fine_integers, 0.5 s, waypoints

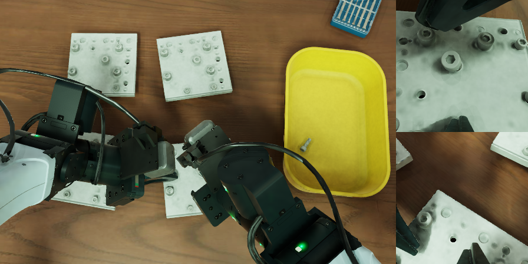R 295 -17 92, 55 45 -70, 64 -77 1, 0. L 280 38 48, -2 -80 -60, -99 -6 11, 0. Camera 142 4 712, 30 -2 -95, 0 -100 2
29525,-1663,9213,-25200,-9101,-10650,0,28012,3809,4847,17369,-15462,7565,0

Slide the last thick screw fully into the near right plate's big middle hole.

29972,-983,6867,-25431,-8991,-10271,0,28017,4401,3595,17910,-15591,7223,0
